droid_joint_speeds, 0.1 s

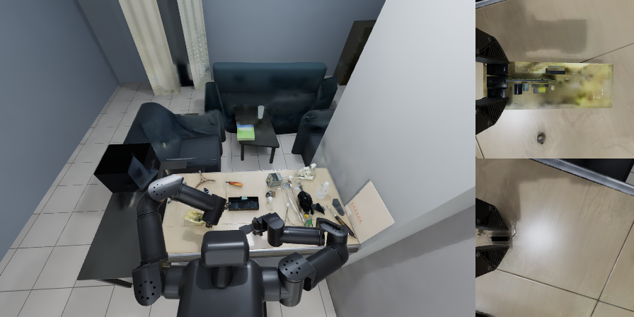R joints -66 -60 94 -144 11 60 56, 323 -139 21, 17 16 -97, 91 36 22, 19. L joints -121 16 -121 -123 -107 -71 23, 344 124 92, 6 22 -97, 96 -29 -1, 43. Camera -90 -58 1208, 64 2 -77, 2 -100 -1

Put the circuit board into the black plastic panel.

[-0.07, -0.03, -0.06, -0.11, -0.02, 0.08, 0.13, 0.80, 0.15, 0.03, 0.20, 0.21, 0.50, -0.27, -0.42, 0.75]
